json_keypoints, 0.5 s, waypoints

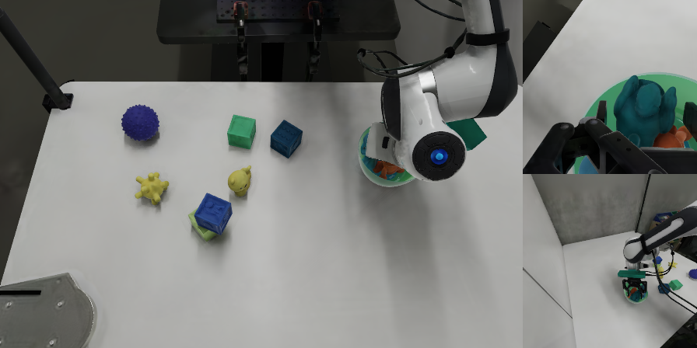R 492 249 78, -57 21 -80, 73 57 -37, 73. Camera 956 -73 836, -46 1 -89, 2 100 0
{"arm": {"points": [560.1, 223.5, 173.2, 458.0, 222.3, 94.7, 526.2, 275.9, 60.5]}}

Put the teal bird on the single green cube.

{"arm": {"points": [554.4, 222.6, 171.8, 454.9, 220.3, 90.2, 523.0, 275.1, 58.6]}}
